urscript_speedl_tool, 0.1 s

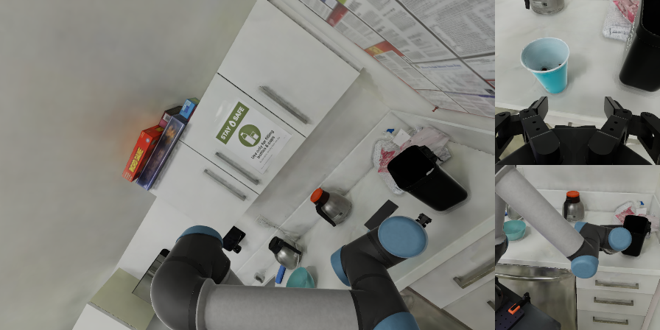R 31 551 593, 6 70 71, 99 1 -10, 74. Camera 687, -12 8 99, 58 82 0

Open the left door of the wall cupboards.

speedl(in_tool([0.249, -0.141, -0.045, 0.23, 0.17, -0.20]), a=5)
rq_move(0)
